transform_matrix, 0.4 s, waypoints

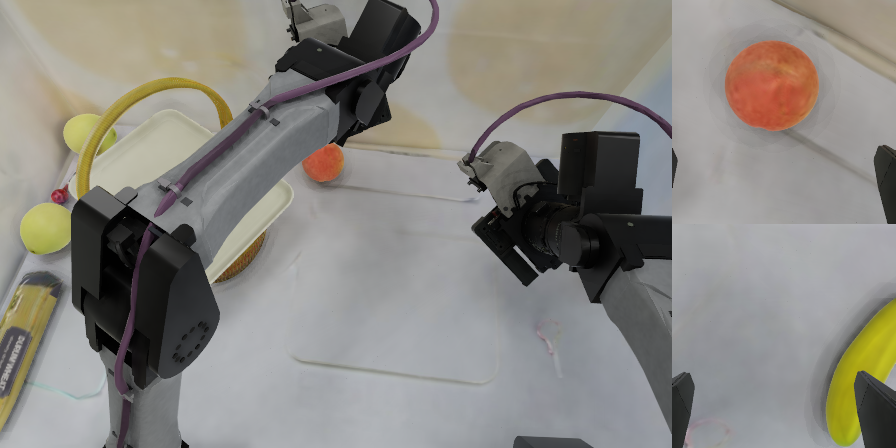R 296 -249 131, 57 7 -82, 60 -71 36, 71. L 455 24 175, 69 25 -68, 38 -92 5, 86. Camera 5 1 700, 48 2 -88, 2 -100 -1
right matrix: 0.558 0.599 0.575 0.296 0.697 -0.714 0.068 -0.249 0.451 0.363 -0.815 0.131; gripper: 0.071
left matrix: 0.617 0.385 0.687 0.455 0.297 -0.922 0.249 0.024 0.729 0.050 -0.683 0.175; gripper: 0.086

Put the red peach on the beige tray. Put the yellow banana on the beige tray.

right matrix: 0.841 0.188 0.507 0.315 0.230 -0.973 -0.021 -0.360 0.489 0.135 -0.862 0.096; gripper: 0.072
left matrix: 0.511 0.613 0.602 0.459 0.503 -0.781 0.369 0.029 0.697 0.114 -0.708 0.094
